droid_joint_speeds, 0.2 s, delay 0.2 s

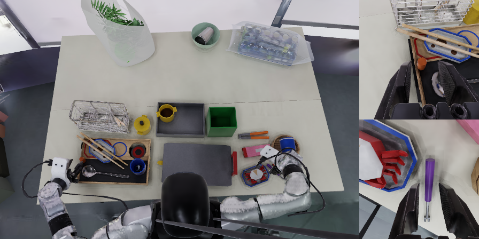R joints -79 -97 110 6 48 26 44, 178 -369 16, -1 -2 -100, 70 -71 0, 24. L joints 41 71 45 7 -57 20 -48, 211 388 111, 77 -20 -61, -24 -97 2, 34. Camera -26 20 1103, 37 -1 -93, -3 -100 0

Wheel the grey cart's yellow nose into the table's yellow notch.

[-0.42, -0.35, -0.10, -0.29, -0.32, 0.28, 0.43, 0.69, 0.00, 0.00, 0.00, 0.00, 0.00, 0.00, 0.00, 0.58]
